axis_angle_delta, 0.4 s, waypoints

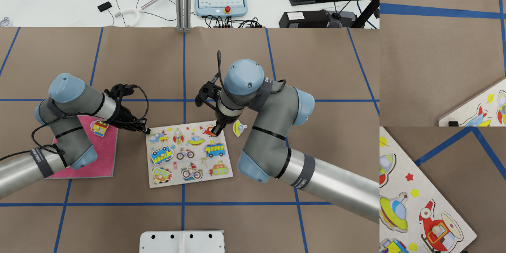R 466 -142 50, 0 0 -100, 82 -57 0, 29. L 461 132 19, -9 -52 -85, -14 -84 53, 0. Camera 228 -19 692, 35 -1 -94, -1 -100 1

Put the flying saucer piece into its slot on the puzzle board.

right position: 0.7 -8.0 -0.8; rotation: 0.00 0.00 -1.00 28.9; gripper: 2.9
left position: 0.0 0.0 0.0; rotation: 0.81 -0.02 0.58 0.3; gripper: 0.0
